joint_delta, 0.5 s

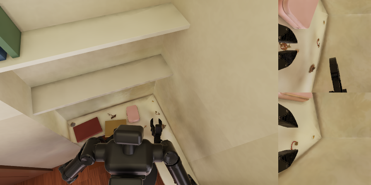R joints 48 -27 11 -146 -20 19 -32, 331 -206 135, 91 -3 -40, -3 -100 0, 49. L joints 30 41 -28 -125 15 3 -11, 262 -2 86, 54 -79 -28, -80 -59 11, 16. Camera -134 -50 1417, 51 0 -86, 1 -100 1

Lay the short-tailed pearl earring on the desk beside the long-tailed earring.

R500500500500500500500501 L362436400482430702478484
